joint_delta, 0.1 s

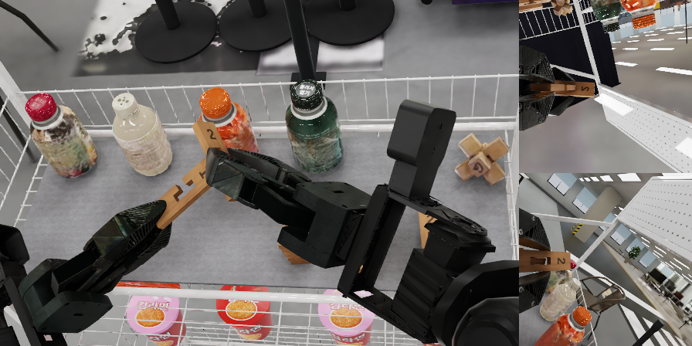R joints -17 -34 33 -95 -81 23 13, 543 -7 205, 56 82 -9, 52 -44 -73, 24. L joints -20 33 -48 -65 108 20 -58, 502 65 167, 51 -77 38, -37 21 91, 8. Camera 151 -202 733, 56 24 -79, 14 -97 -19

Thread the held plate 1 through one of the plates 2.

R452509501574432582543476 L500500500500500500500492
